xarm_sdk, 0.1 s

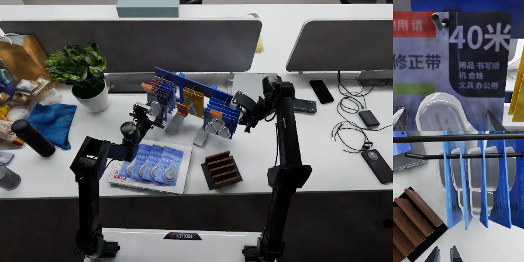R 427 -213 234, 15 48 -86, 91 -41 -7, 11. L 555 141 146, 91 -40 7, -40 -92 1, 68. Camera -103 -48 987, 54 0 -84, 3 -100 1
right.set_servo_cartesian([426.9, -212.8, 234.0, -175.6, -29.9, 63.6])
right.set_gripper_position(107)
left.set_servo_cartesian([554.8, 141.2, 145.5, 4.4, -86.0, 151.9])
left.set_gripper_position(663)

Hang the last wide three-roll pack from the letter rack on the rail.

right.set_servo_cartesian([426.8, -212.0, 236.1, -175.9, -30.3, 63.3])
right.set_gripper_position(141)
left.set_servo_cartesian([554.9, 141.3, 145.8, 4.3, -85.9, 152.1])
left.set_gripper_position(321)
